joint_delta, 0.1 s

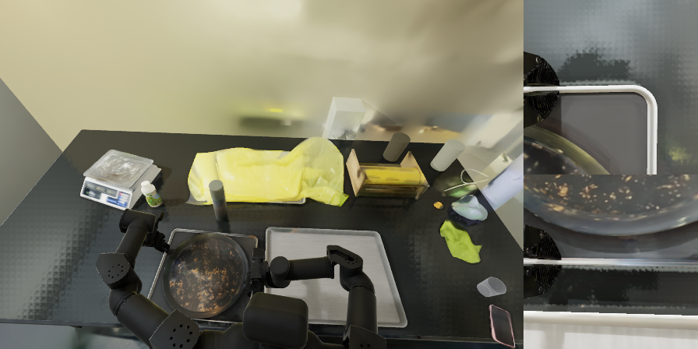R joints -75 -17 101 -111 -163 -6 -76, 258 85 44, -10 9 -99, 1 -100 -9, 5. L joints -78 66 -82 -60 68 76 -25, 420 552 46, 6 -11 -99, 1 -99 11, 5. Camera -42 39 1235, 65 4 -76, 9 -100 2

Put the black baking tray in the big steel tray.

R486472486470497502495495 L492510524471537521550495
